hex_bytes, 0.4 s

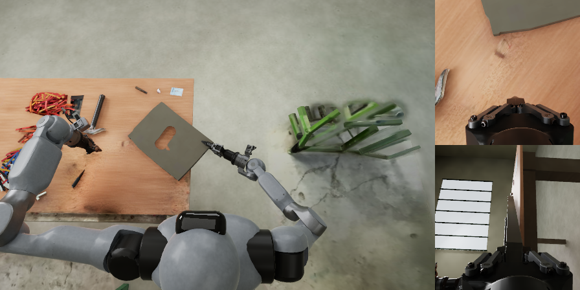R -91 1171 473, -88 3 47, 5 100 4, 22. L -563 1080 400, 11 99 8, 60 0 -80, 0. Camera 1190, -2 93 37, 100 2 0

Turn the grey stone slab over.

7BD8F17C37E5824897FFF800800800800800800FFF
